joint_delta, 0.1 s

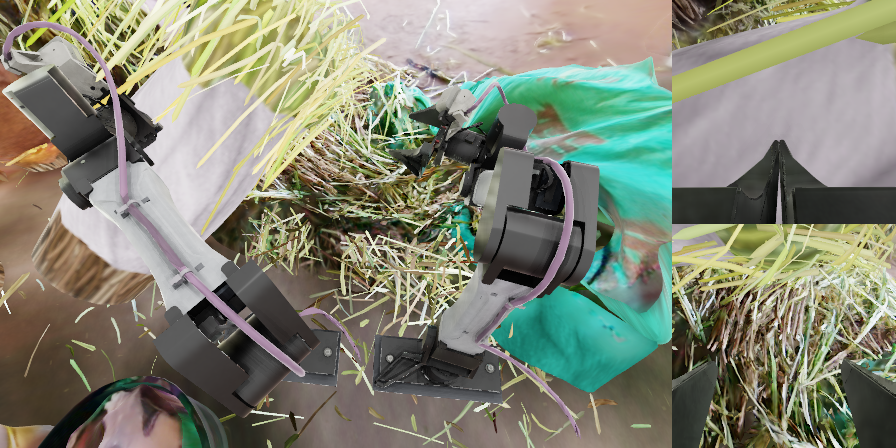R joints -12 103 44 58 -77 -12, 401 -60 288, 41 91 0, 89 -41 19, 87. L joints 49 69 64 -18 25 -10, 300 375 412, 87 36 -35, 47 -82 33, 0. Camera -85 2 842, 45 8 -89, 10 -99 -4

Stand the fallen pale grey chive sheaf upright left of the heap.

L491478450457489516500
